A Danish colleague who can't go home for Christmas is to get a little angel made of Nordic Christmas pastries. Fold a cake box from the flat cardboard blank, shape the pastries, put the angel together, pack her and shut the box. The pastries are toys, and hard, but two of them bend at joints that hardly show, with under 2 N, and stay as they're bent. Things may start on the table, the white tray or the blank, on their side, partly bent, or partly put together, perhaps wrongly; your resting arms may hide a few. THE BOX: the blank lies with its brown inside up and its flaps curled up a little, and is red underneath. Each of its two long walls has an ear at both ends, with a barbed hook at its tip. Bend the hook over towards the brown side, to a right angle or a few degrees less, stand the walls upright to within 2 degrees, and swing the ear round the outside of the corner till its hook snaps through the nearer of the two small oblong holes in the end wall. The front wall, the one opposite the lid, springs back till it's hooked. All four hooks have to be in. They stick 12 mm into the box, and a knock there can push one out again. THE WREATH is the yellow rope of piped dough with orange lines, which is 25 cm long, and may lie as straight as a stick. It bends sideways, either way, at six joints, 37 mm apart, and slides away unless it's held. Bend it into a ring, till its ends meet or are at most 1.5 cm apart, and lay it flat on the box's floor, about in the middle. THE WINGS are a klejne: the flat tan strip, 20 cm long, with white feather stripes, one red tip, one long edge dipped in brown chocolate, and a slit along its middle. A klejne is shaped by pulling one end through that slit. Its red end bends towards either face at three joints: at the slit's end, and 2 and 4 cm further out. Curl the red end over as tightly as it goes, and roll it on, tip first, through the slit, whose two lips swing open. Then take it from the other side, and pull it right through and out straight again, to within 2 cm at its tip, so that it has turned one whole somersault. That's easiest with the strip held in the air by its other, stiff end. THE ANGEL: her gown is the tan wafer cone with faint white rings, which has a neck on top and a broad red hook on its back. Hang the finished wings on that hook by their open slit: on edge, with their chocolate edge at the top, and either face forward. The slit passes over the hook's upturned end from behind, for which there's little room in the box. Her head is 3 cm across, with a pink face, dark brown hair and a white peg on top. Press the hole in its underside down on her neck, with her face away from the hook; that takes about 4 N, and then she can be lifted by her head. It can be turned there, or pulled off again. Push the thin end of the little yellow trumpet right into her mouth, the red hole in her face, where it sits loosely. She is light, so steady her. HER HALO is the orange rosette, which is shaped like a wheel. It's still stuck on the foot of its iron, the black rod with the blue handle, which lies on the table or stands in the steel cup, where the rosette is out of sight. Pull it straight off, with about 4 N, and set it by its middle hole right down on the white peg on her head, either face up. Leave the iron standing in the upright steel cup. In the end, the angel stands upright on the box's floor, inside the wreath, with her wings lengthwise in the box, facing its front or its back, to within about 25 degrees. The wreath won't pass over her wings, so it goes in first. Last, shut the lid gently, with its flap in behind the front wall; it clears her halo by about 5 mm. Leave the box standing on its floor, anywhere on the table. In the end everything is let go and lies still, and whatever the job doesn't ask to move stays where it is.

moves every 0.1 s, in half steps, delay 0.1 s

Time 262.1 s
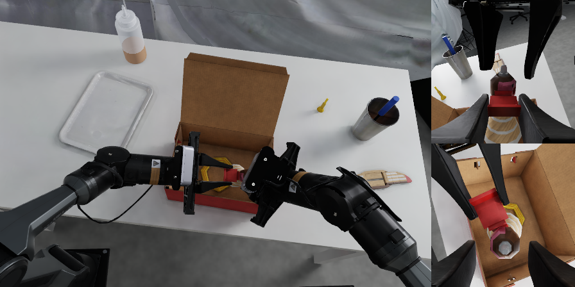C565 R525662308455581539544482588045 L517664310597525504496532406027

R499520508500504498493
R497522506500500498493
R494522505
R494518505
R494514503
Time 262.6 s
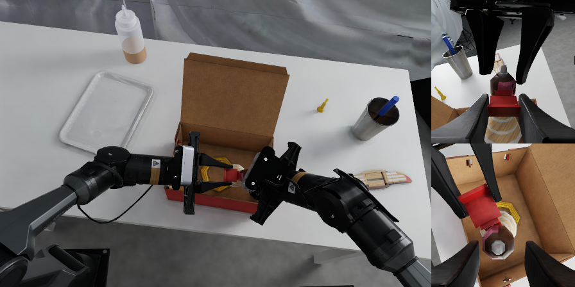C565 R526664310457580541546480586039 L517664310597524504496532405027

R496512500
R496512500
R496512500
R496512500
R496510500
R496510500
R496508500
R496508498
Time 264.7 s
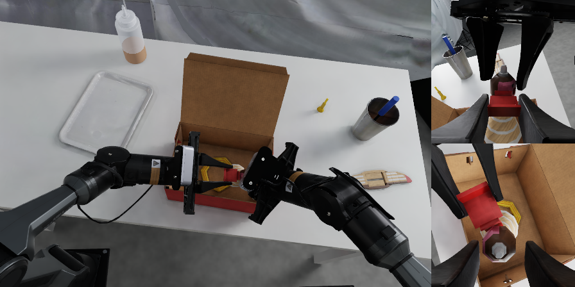C565 R526666310457581540545480587039 L517664310597524504496532405027

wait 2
R498500500498500502494
R496502500498500502494
R496502498500500500488
R498502500500500500488
R502500500500500500488
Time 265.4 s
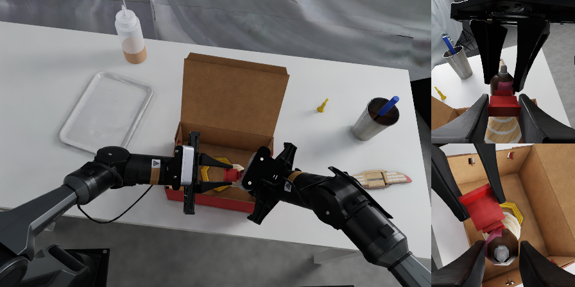C565 R525666310456581540545482587029 L517664310597524504496532405027

R502500500500500500488
R502500500500500500494
R500500500500500500494
R500502500503486494494
R500502500507470489504
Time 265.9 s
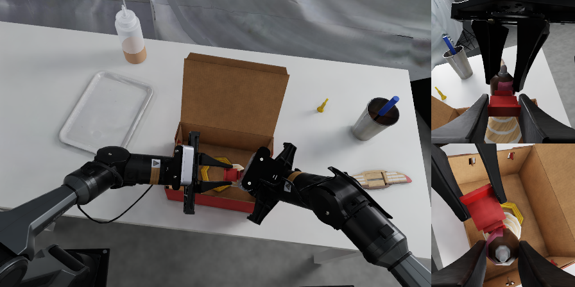C565 R525666310456581540545481588028 L517664310597524504496532405027

R500502500511458485500
R502500498512450481500
R502500496514448479500
R501500494514448479500
R501500494510452481500
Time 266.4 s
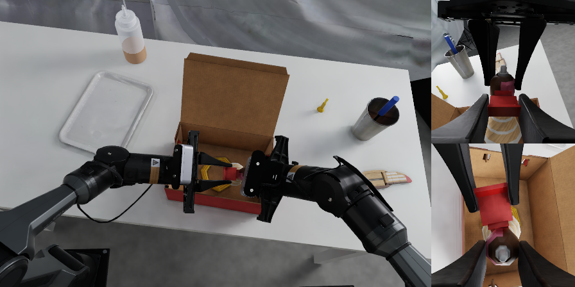C565 R524666311453582534518471594028 L516664311597524505497533406027

R501500494508452481500
R501502494508452481500
R501502494508452481500
R501500494508454481500
R501500494508454481500
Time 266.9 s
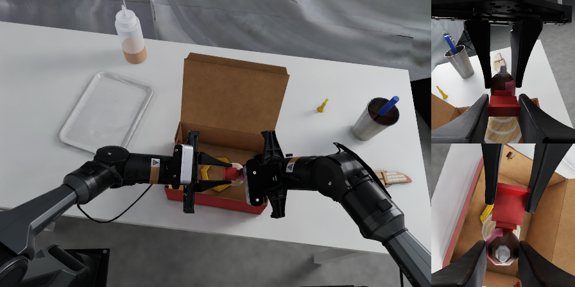C565 R525666311454585525480462590028 L516664311597524505497533406027

R501500494509452483500
R501500494510450481500
R501500494512446481500
R503502494514444479500
R503502494511458483500
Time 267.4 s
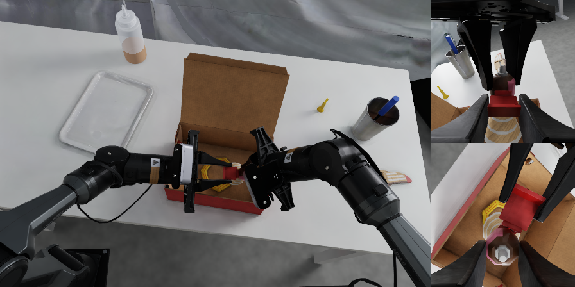C565 R525666311456588518453460579028 L516664311597524505497532405027

R503502492505474490500
R503500494499490494500
R504500496
R504500496
R504500496
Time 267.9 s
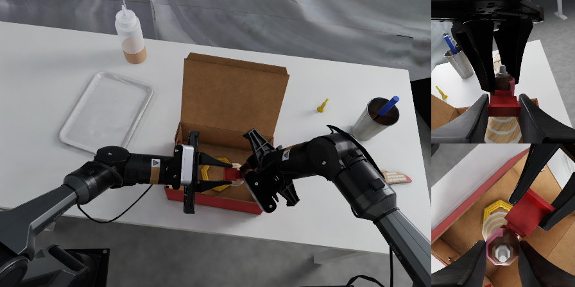C565 R525666311457589516444460572028 L517664310597524505496533406027

R504500496
R504500496
R504500496
hold
hold
hold
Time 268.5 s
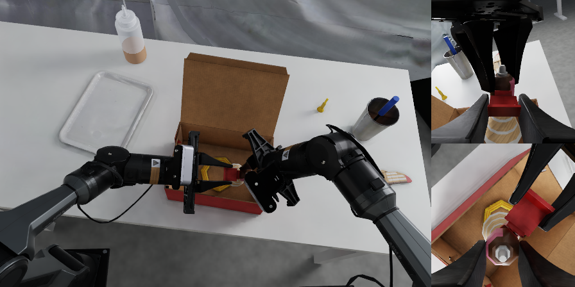C565 R525666311458589516443461572028 L517664310597524504496532405027

R500500500500500500514
R500500500500500500512
R500500500500500500507
hold
hold
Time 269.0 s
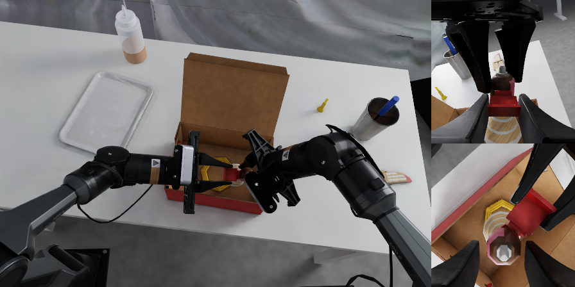C565 R525666311458590515442461572039 L517664310597524504496532405027

hold
R500498500497516506500
R500498500491530511500
R500498496487542515500
R498494500488548519500
R498492500490552521500
R500492502490552521500
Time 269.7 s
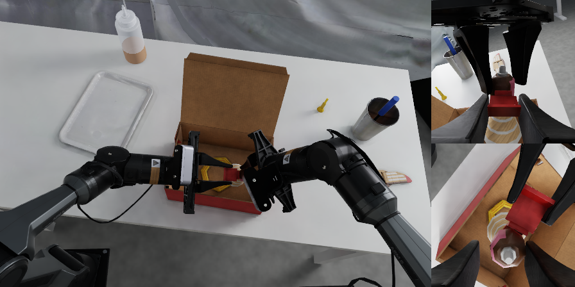C565 R525667310457589517459464584039 L517664310597524504496532405027

R500492502490552521500
R498492500490550521500
R496490500490550521500
R496490500492552521500
R498490502492552521500
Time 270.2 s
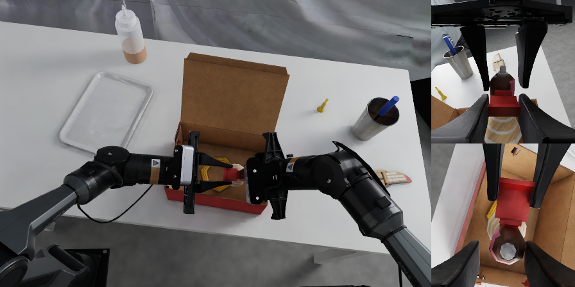C565 R525667310455586524493469595039 L517664310597524504496532405027

R500490504492552521500
R500490504492550519500
R500490504494550519500
R500490504494550519500
R500490504494550521500
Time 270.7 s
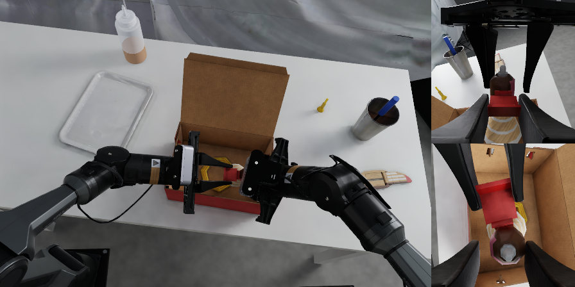C565 R525667310456584533527478594039 L517664310597524504496532405027

R500490504494550521500
R500488504494550521500
R500488504494550521500
R501488506494550521500
R501490506497534516500
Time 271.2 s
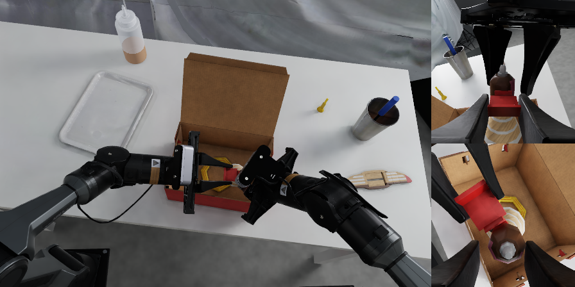C565 R525668310460582540558489580039 L517664310597524504496532405027

R501488506501520512500
R500488504505506506461
R498488502505502506461
R498488502505502506472
R498488502507502505473
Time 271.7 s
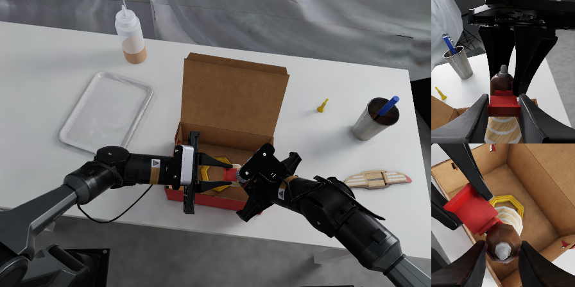C565 R525668310462582543567493574028 L517664310597524504496532405027

R498488502507502505473
R498488504508488501490
R498490504512474495490
R498490504515462491490
R498490502515460491490
R496490502513460489490
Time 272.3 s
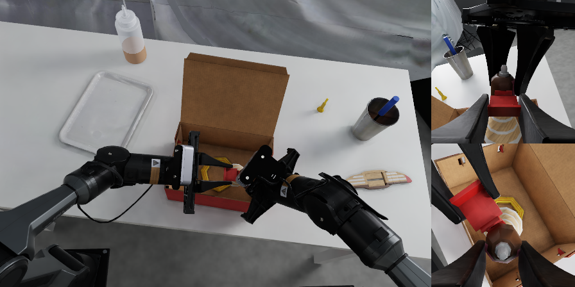C565 R525668310459582541556486582028 L517664310597524504496533406027

R496490502513458489490
R496490502513458489490
R494492501513458489490
R494492501511458489490
R494492501511458489490
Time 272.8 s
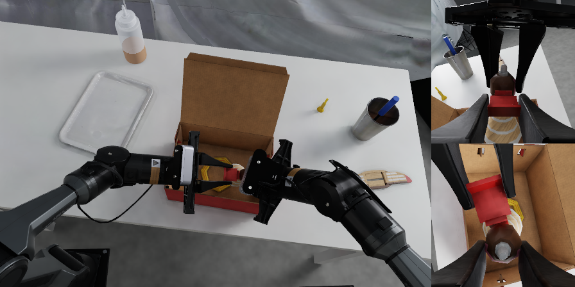C565 R526668310457583535529476593028 L517664310597524504496533406027

R494492501511458489490
R494492499511460491490
R494492499508474495490
R494492497502486500490
R494492497
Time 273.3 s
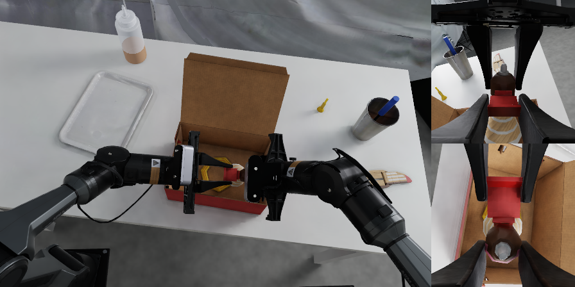C565 R526667311456585529502468595028 L517664310597524504496533406027

R494494497
R494494497
R494494497
R494494497
R494494497
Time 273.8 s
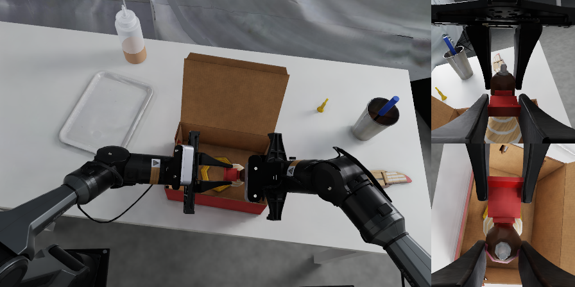C565 R526667311455585529501468595028 L517664310597524504496533406027

R494494497
R496494498
R496494498
R496494498
R496494498
R496496498
R496496498
R496496500
R496496498
R496496498
R496496500
R496496498500500502514
R496496498500500502512
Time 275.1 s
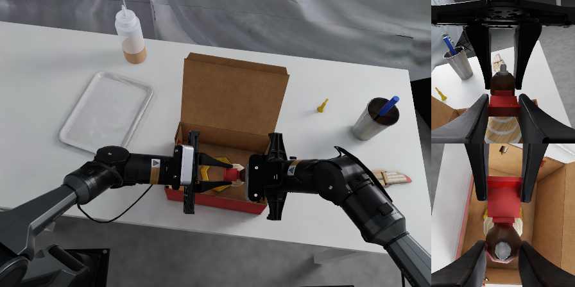C565 R526667311455585528501469595029 L517664310597524504496533406027

R496496500500502502509
hold
R502500504
R504500504
R500498504502510496500
R497498506497520494500
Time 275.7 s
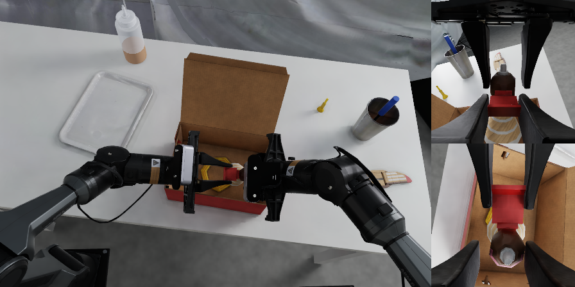C565 R524667310453584527502470595039 L517664310597525505497533406027

R495498508497528492500
R495500510495532492500
R499504510497524492461
R503506510499514494461
R505508508502506496473
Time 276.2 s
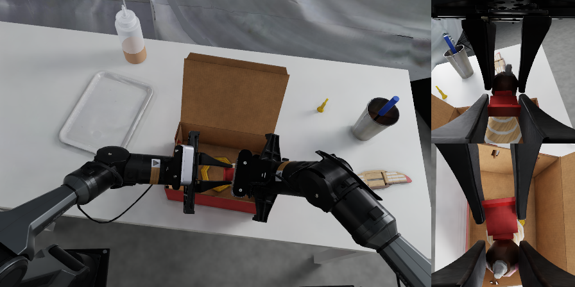C565 R522665310460586531516473595028 L517664310597525505496533406027

R507508507502504496473
R507508507502502496473
R505508508505494493490
R505508508507486491490
R505510508509480489490
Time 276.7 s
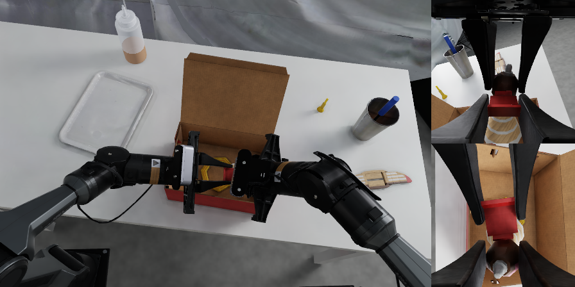C565 R522665310461587531515473595028 L517664310597525505496533406027

R505510508509478487490
R505510508505484492490
R505508508503492494490
R505508508
R503508508
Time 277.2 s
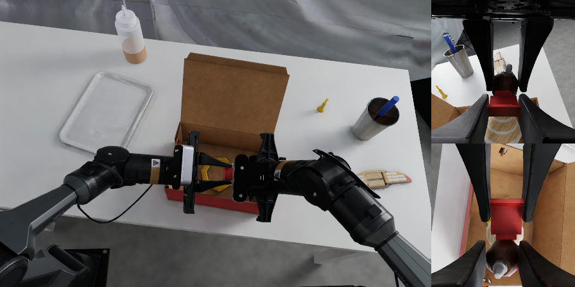C565 R522666310461587530503469595028 L517664310597525505496533406027

R505508508
R505508508
R505508508
R505508508
R505508508
R503508508
R503506506
R503506506
R503504506
R503504506
R503504506
R503504506
R503504506
R502504504
R502504504
R502504504
R502504504
R502504504
R502504502
R502504502
R502504502
R502502502
R502502502
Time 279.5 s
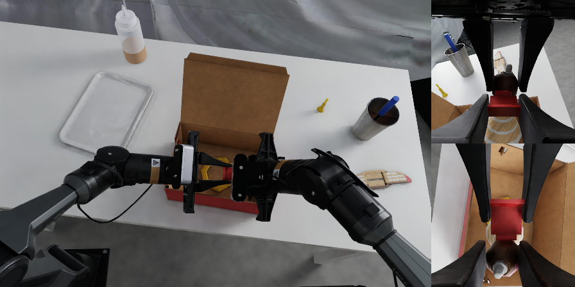C565 R522666310462588530503469595028 L516665311597525505497532405027

R502504502500500500514
R502502502500500500514
R502502502500500500511
R502496500 L499508506
R502492498 L497514512499494506500
R502492498 L497514510499494506500
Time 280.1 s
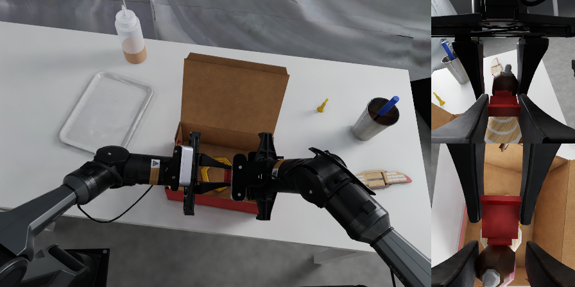C565 R522668311463588529502469595040 L517662309597522502495533406027

R502496500 L497514512499494506500
R502498500500502504500 L497514512501494506500
R502500502 L497514512501494506500
R500500502500504504500 L497514512501494506500
R498496500 L495514512501494506500
R498492498 L495514512501494506500
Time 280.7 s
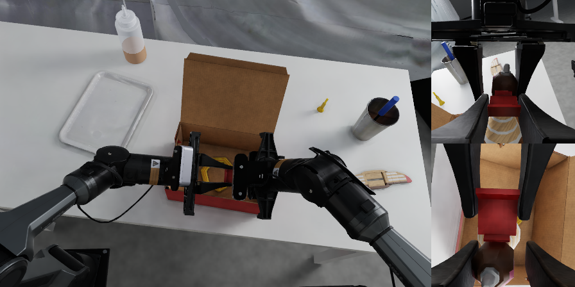C565 R523669312463588530502469595040 L517662309597522502495532406027

R498492496 L497514512501494506500
R498492496 L497514512501494506500
R498492496 L495514512501494506500
R498492496 L497514512501494506500
R498492496 L497514512501494506500
R498492496 L495516512499494506500
R500492496 L495516512499494506500
R500492496 L497514512501494506500
R500492496 L497514512501494506500
R500492496 L495516512499494506500
R500492496 L495516512499494506500
R500492496 L497514512501494506500
R500492498 L497516512501494506500
R500492498 L495516512501494506500
R500494498 L495514512501494506500
R500496498 L495514512501494506500
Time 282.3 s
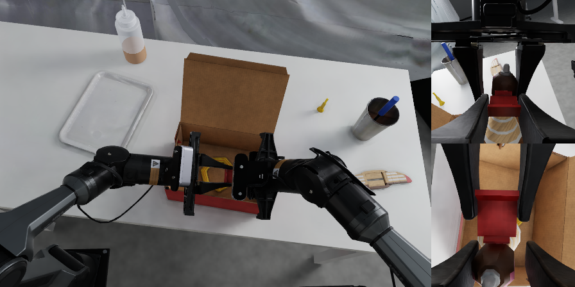C565 R523669311463588530504469595040 L517662309598522502495533406027

R500496498 L495514512499494506500
R500494498 L495516512499494506500
R500496498 L495516512499494506500
R500496498 L495516512501494506500
R500496498 L497516514501494506500
R500496498 L495516512501494506500
R500496498 L495516512501494506500
L495516512501494506500
L495516512501494506500
L495516512501494506500
L497514512501496506500
L497512510
